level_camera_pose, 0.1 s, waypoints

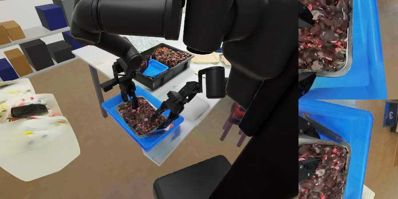R 31 624 515, -64 73 -24, -59 -26 76, 41. L -100 638 644, 7 99 -11, -60 13 79, 86. Camera 657, 0 67 74, 100 0 0
R508656379436573476441474576041 L475659411507599489440513579086

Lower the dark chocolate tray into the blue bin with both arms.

R508656380436574478442473577050 L475659411508599489440514579088
